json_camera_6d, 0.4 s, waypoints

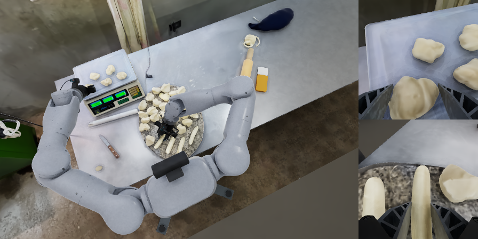R -102 116 1007, -36 72 59, -82 -55 16, 20. L -515 -182 996, -7 -44 90, 99 -11 2, 57. Camera 1044, -1 -27 -96
{"right": {"position": [-0.102, 0.116, 1.007], "rotation": [-0.439, 0.432, -0.788, -0.822, -0.546, 0.159], "gripper": 0.020}, "left": {"position": [-0.515, -0.182, 0.996], "rotation": [-0.085, -0.894, -0.440, 0.994, -0.107, 0.025], "gripper": 0.057}}

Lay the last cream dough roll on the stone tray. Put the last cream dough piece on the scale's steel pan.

{"right": {"position": [-0.102, 0.120, 1.016], "rotation": [-0.439, 0.429, -0.789, -0.823, -0.544, 0.162], "gripper": 0.009}, "left": {"position": [-0.517, -0.181, 1.008], "rotation": [-0.084, -0.893, -0.442, 0.994, -0.108, 0.030], "gripper": 0.040}}
